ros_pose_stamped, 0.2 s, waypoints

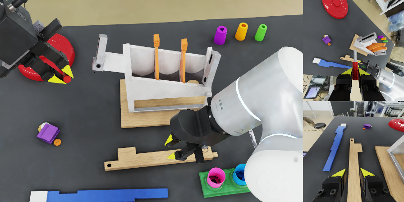R 513 -6 58, -3 58 -81, 100 5 -1, 31. L 560 203 329, 0 -48 -88, 39 -81 44, 13. Camera 182 68 842, 52 -3 -85, -7 -100 0
right_pose: {position: {x: 0.5127, y: -0.0063, z: 0.0579}, orientation: {x: -0.656, y: -0.689, z: -0.210, w: 0.225}}
right_gripper: {position: 0.0307}
left_pose: {position: {x: 0.5603, y: 0.2033, z: 0.3290}, orientation: {x: 0.950, y: 0.191, z: -0.049, w: 0.243}}
left_gripper: {position: 0.0133}

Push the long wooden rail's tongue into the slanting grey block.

right_pose: {position: {x: 0.5157, y: -0.0095, z: 0.0587}, orientation: {x: -0.657, y: -0.691, z: -0.209, w: 0.217}}
right_gripper: {position: 0.0306}
left_pose: {position: {x: 0.5603, y: 0.2034, z: 0.3288}, orientation: {x: 0.950, y: 0.191, z: -0.048, w: 0.243}}
left_gripper: {position: 0.0001}
